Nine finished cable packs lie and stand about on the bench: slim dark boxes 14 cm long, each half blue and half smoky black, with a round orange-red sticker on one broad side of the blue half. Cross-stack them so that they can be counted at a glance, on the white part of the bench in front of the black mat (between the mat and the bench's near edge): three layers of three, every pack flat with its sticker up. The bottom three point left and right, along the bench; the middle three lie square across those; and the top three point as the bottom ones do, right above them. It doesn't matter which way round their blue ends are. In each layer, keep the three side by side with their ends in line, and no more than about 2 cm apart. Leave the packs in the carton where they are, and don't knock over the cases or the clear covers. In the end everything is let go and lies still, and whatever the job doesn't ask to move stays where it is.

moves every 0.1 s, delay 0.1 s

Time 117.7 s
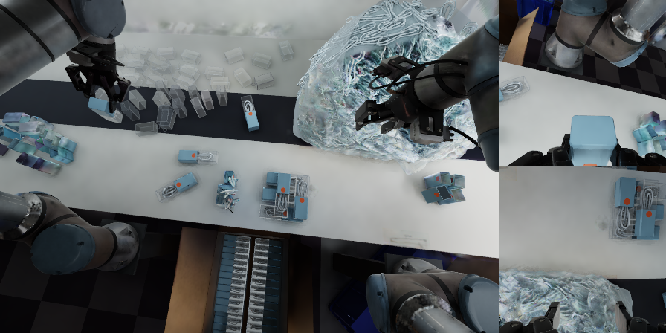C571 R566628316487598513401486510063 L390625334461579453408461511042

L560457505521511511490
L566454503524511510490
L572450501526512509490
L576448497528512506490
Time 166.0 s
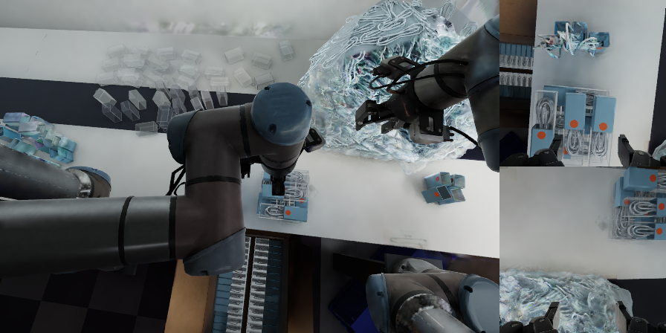C571 R567628316487598513401486510062 L508639291506600503503497600062

L472462544502495496500
L476469536502496497500
L484479524502498498500
L490486515
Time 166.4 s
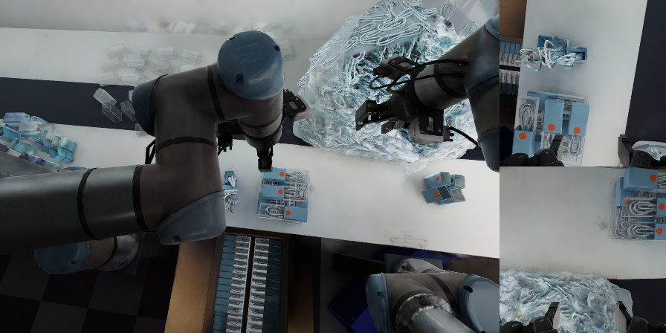C571 R567628316487598513401486510062 L501630302509599504499496600062

L494491508
L497495504
L498496502
L499497501
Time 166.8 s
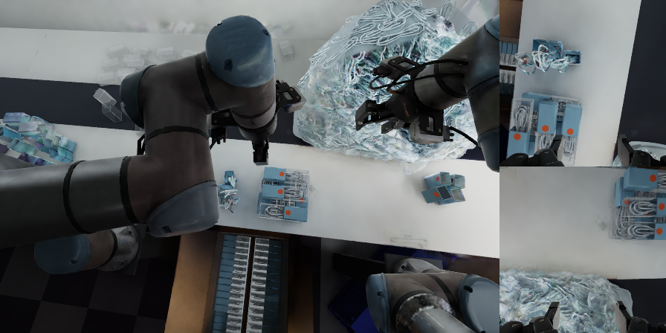C571 R567628316487598513401486510062 L499627305510599505498495600062

hold
hold
hold
hold
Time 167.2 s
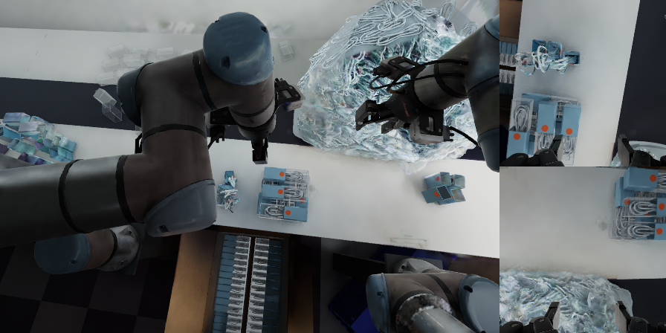C571 R567628316487598513401486510062 L499627305510599506498494600062

hold
hold
hold
hold
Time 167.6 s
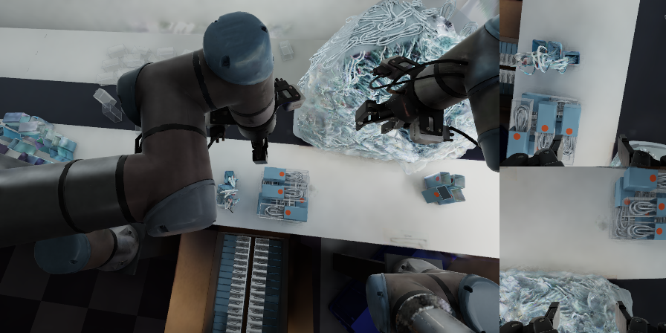C571 R567628316487598513401486510062 L499627305510599506498494600062

hold
hold
hold
hold
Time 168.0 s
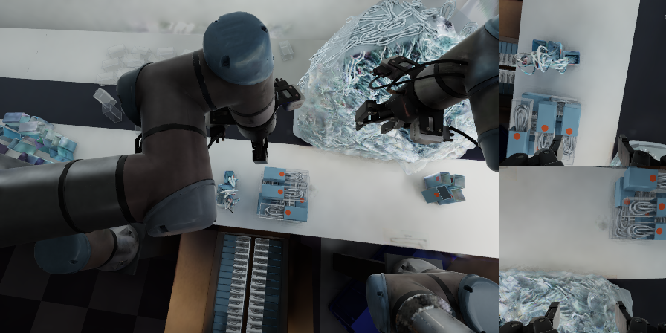C571 R567628316487598513401486510062 L499627305510599506498494600062

hold
hold
hold
hold
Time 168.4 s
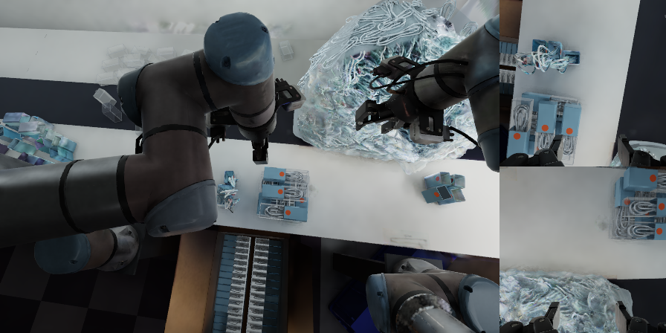C571 R567628316487598513401486510062 L499627305510599506498494600062

done
